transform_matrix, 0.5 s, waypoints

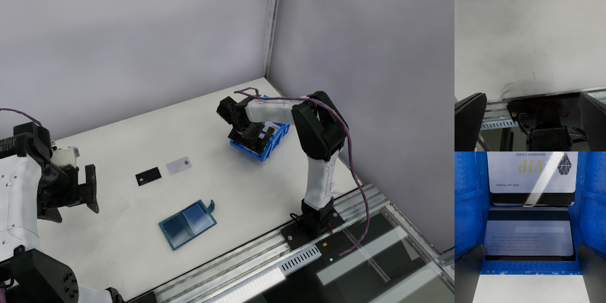R 349 -259 60, 27 -47 -84, -87 -50 0, 88. L 247 303 200, 16 -4 -99, -17 -99 1, 87. Camera -178 82 815, 56 -26 -79, -43 -90 0
right matrix: 0.419 -0.867 0.268 0.349 -0.732 -0.498 -0.465 -0.259 0.537 -0.001 -0.843 0.060; gripper: 0.088
left matrix: 0.973 -0.168 0.158 0.247 -0.164 -0.986 -0.036 0.303 0.162 0.009 -0.987 0.200; gripper: 0.087

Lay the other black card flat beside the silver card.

right matrix: 0.416 -0.871 0.261 0.351 -0.737 -0.491 -0.465 -0.257 0.533 0.001 -0.846 0.056
left matrix: 0.973 -0.169 0.159 0.247 -0.165 -0.986 -0.038 0.303 0.163 0.010 -0.987 0.200; gripper: 0.088
